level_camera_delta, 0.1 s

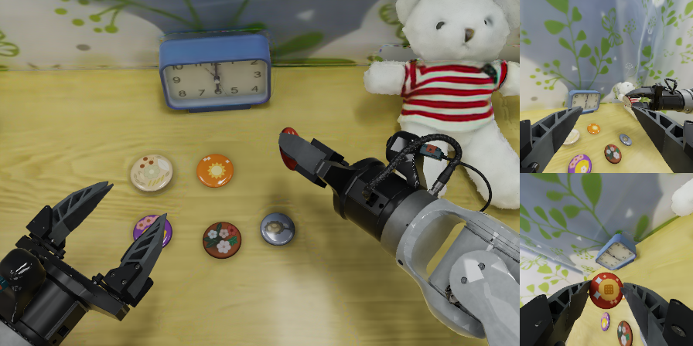R 44 661 356, -64 30 71, 54 83 13, 50. L -137 627 268, 58 1 82, 80 -24 -56, 79. Camera 792, 0 90 44, 100 0 0

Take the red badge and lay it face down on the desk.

R495489494496498519494 L514495503503508495500
